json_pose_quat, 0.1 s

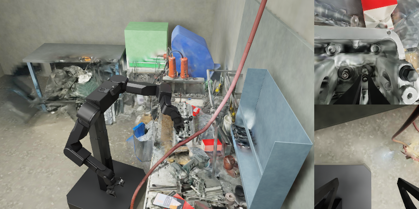R 314 -269 -327, 44 0 -90, 0 -100 0, 99. L 691 38 123, 43 -5 -90, 28 -94 18, 9. Base. Camera 983 -1187 1214, -30 77 -56, 93 37 0
{"right": {"position": [0.314, -0.269, -0.327], "rotation": [0.000, -0.974, -0.001, -0.226], "gripper": 0.099}, "left": {"position": [0.691, 0.038, 0.123], "rotation": [0.060, 0.963, 0.157, 0.212], "gripper": 0.009}, "base": [0.000, 0.000, 0.000]}

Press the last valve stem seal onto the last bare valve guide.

{"right": {"rotation": [0.000, -0.974, -0.001, -0.227]}, "left": {"position": [0.690, 0.035, 0.117], "rotation": [0.065, 0.963, 0.158, 0.210], "gripper": 0.004}}
